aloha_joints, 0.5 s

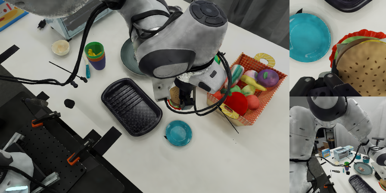R joints -8 23 -19 -120 15 144 7, 527 -263 131, 3 1 -100, 70 72 3, 64. Camera 233 -360 691, 35 30 -89, 64 -77 -1
[-0.137, 0.394, -0.333, -2.100, 0.261, 2.508, 0.119, 0.72]

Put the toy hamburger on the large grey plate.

[0.024, 0.493, -0.262, -1.888, 0.181, 2.382, 0.272, 0.27]
